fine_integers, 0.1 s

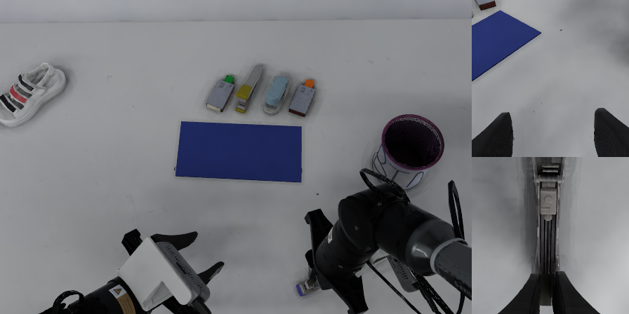R 217 -111 39, -6 16 -99, -94 -35 0, 7. L 234 54 88, 57 -68 -46, -77 -64 0, 48. Camera 1 8 868, 44 0 -90, -1 -100 0
21655,-11088,3914,-24944,17360,2183,693,23422,5419,8807,21440,-10074,13009,4786

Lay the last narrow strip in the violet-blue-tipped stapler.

21646,-11081,3352,-24985,17386,2209,222,23418,5432,8781,21442,-10077,13007,4826
